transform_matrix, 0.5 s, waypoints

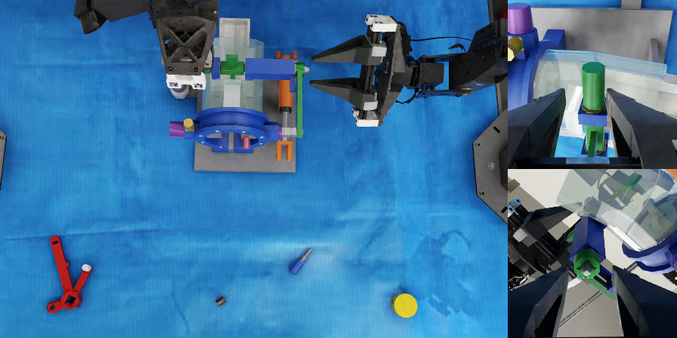R 116 -108 152, 2 100 0, -72 2 -69, 27. L 113 61 176, -15 -3 -99, 99 -3 -15, 23. Camera -168 -2 809, 21 -2 -98, 1 -100 2
right matrix: 0.692 -0.721 0.019 0.116 -0.010 0.017 1.000 -0.108 -0.722 -0.692 0.004 0.152; gripper: 0.027
left matrix: 0.026 0.989 -0.148 0.113 0.999 -0.030 -0.028 0.061 -0.033 -0.147 -0.989 0.176; gripper: 0.023

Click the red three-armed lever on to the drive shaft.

right matrix: 0.694 -0.719 0.024 0.116 -0.012 0.022 1.000 -0.117 -0.720 -0.694 0.007 0.154; gripper: 0.026
left matrix: 0.153 0.979 -0.135 0.102 0.986 -0.160 -0.043 0.077 -0.063 -0.127 -0.990 0.227; gripper: 0.049
